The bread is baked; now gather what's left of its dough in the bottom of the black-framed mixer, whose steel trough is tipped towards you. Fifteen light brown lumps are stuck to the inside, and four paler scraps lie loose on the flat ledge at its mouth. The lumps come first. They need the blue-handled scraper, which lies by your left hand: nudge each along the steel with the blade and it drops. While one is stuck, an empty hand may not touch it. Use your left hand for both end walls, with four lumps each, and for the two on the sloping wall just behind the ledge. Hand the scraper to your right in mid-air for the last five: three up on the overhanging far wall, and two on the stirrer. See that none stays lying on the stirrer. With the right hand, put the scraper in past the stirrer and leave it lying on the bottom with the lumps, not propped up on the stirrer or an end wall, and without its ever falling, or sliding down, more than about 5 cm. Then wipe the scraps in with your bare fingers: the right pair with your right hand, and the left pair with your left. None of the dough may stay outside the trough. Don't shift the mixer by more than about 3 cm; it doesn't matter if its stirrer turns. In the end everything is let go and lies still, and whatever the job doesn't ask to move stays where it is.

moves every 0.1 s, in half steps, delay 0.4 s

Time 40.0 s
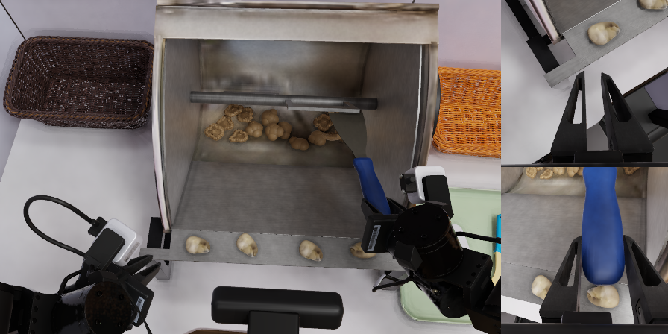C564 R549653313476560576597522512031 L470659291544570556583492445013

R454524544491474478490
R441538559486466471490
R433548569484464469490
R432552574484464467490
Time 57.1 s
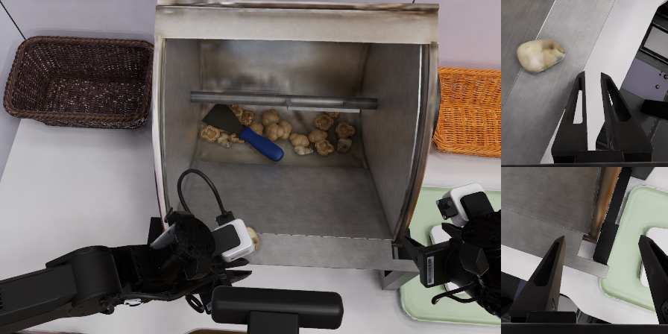C564 R566654301479574564596504527059 L503671291566572521540490409012

L506508574502490504500
L504510578502490504500
L503488550500494504500
L503464522
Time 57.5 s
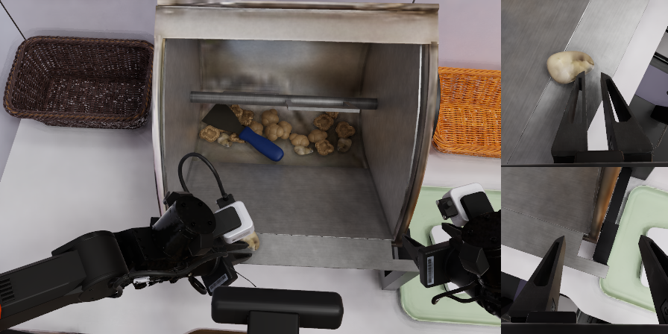C564 R566654301479574564596504527059 L503671299565572524542492410012

L484458499500500502520
L463462488500500500520
L435454475500500500539
L418436472502498498529
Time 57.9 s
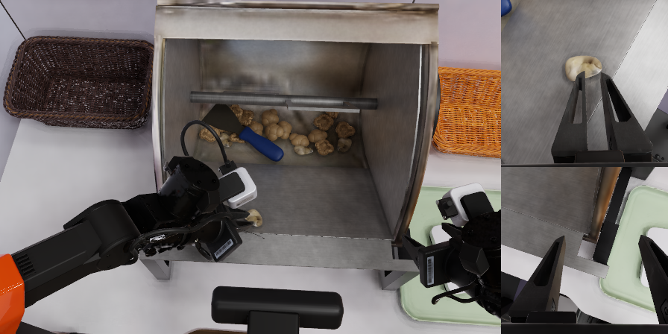C564 R566654301479574564596504527059 L504669310562573528547494412012

L429438478504498496516
L443450483504498494500
L470474492
L488488499
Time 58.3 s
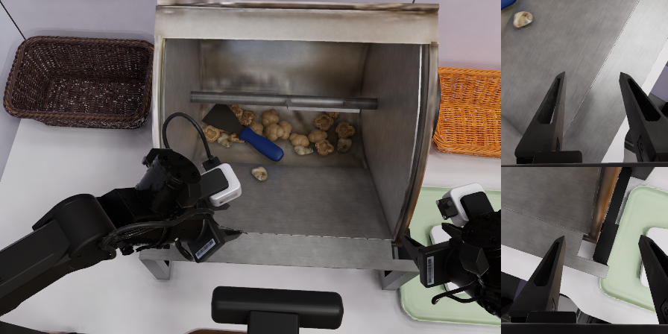C564 R566654301479574564596504527059 L496662307561575526546494412050

L498496500
hold
hold
hold
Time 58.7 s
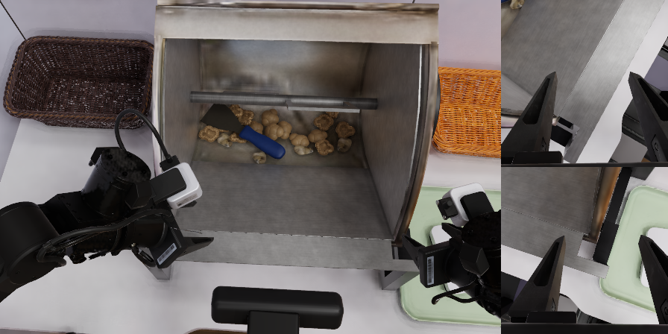C564 R566654301479574564596504527059 L487654304562573528547494412059

hold
hold
hold
hold
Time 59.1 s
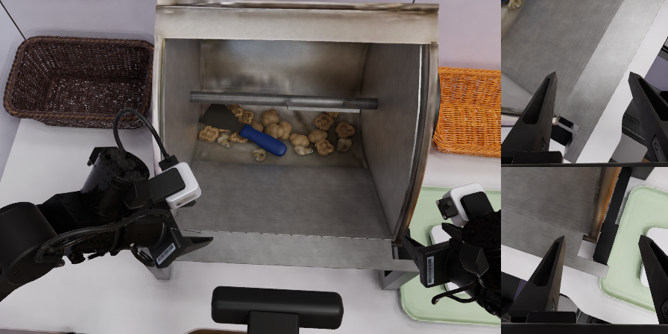C564 R566654301479574564596504527059 L487654304563573528547494412059

hold
hold
hold
hold
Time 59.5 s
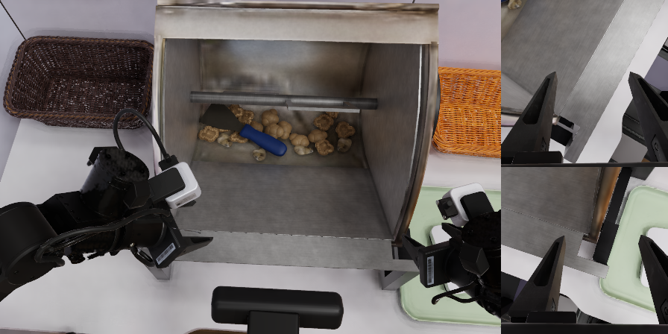C564 R566654301479574564596504527059 L486654304563573528547494412059

hold
hold
hold
hold
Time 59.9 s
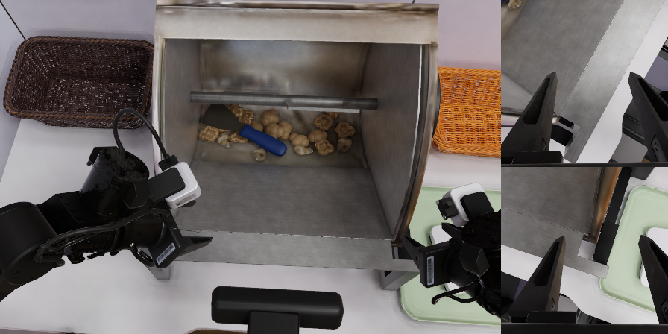C564 R566654301479574564596504527059 L486654304563573528547494412059

done
